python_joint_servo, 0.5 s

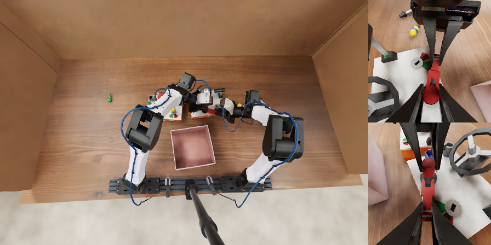R joints -7 111 55 -20 -54 -72, 358 -154 60, 25 79 -56, 95 -30 0, 13. L joints -29 129 93 -32 45 59, 378 -90 86, -9 -76 -64, -99 12 0, 23. Camera 31 33 899, 31 -1 -95, -2 -100 0
right.servo_j([-0.114, 1.930, 0.964, -0.345, -0.947, -1.255])
right.gripper.move(0.013)
left.servo_j([-0.503, 2.245, 1.628, -0.552, 0.785, 1.033])
left.gripper.move(0.023)

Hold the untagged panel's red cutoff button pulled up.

right.servo_j([-0.096, 1.933, 0.958, -0.309, -0.944, -1.222])
right.gripper.move(0.000)
left.servo_j([-0.503, 2.245, 1.628, -0.552, 0.784, 1.034])
left.gripper.move(0.000)
